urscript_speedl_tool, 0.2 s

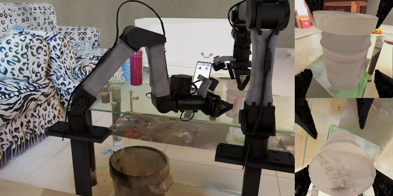R 335 284 1011, 1 100 6, 0 -6 100, 85. L 285 356 1001, 97 9 25, 25 0 -97, 93. Camera 412, 0 32 95, 100 0 0

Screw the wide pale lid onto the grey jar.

speedl(in_tool([-0.005, -0.003, 0.002, 0.01, 0.00, 0.00]), a=5) # right
rq_move(133) # right
speedl(in_tool([-0.015, 0.002, 0.085, 0.00, 0.11, 0.01]), a=5) # left
rq_move(0) # left
